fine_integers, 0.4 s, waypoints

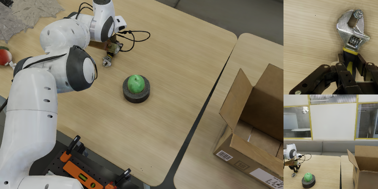R 681 320 17, 0 0 -100, -24 97 0, 28. Camera 86 -244 1089, 39 25 -88, 54 -84 0
68102,32013,1734,-3749,31184,-49,2755

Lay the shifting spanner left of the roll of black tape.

67847,31917,5113,-3704,31205,-87,3
